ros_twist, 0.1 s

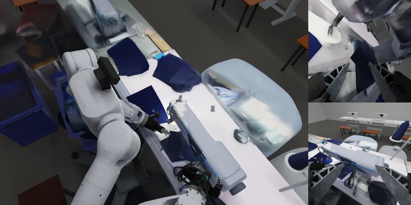R 250 -400 347, 75 31 -59, 38 -92 0, 82. L 280 -87 33, 59 -66 -47, -9 -63 77, 51. Camera -29 -472 1180, 26 45 -85, 87 -49 0

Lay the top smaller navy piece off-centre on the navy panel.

right_twist: {linear: {x: 0.000, y: 0.000, z: 0.000}, angular: {x: 0.00, y: 0.00, z: 0.00}}
right_gripper: {position: 0.082}
left_twist: {linear: {x: 0.034, y: -0.037, z: 0.000}, angular: {x: 0.00, y: 0.00, z: 0.00}}
left_gripper: {position: 0.052}
